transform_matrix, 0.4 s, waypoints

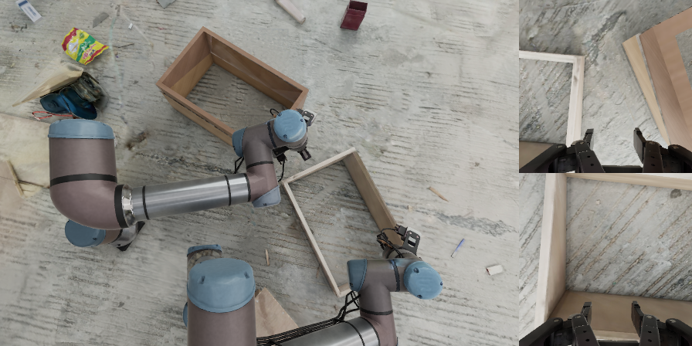R 505 -659 177, 25 -13 -96, 47 88 0, 53. L 649 -214 206, 25 -13 -96, 47 88 0, 54. Camera 345 -234 1038, 16 10 -98, 54 -84 0
right matrix: -0.847 0.467 0.255 0.505 0.448 0.884 -0.134 -0.659 -0.288 0.001 -0.958 0.177; gripper: 0.053
left matrix: -0.846 0.469 0.254 0.649 0.450 0.883 -0.131 -0.214 -0.285 0.004 -0.958 0.206; gripper: 0.054

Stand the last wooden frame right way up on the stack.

right matrix: -0.812 0.546 0.205 0.456 0.530 0.838 -0.132 -0.771 -0.244 0.001 -0.970 0.145; gripper: 0.054
left matrix: -0.812 0.545 0.208 0.647 0.527 0.839 -0.136 -0.312 -0.248 -0.001 -0.969 0.116
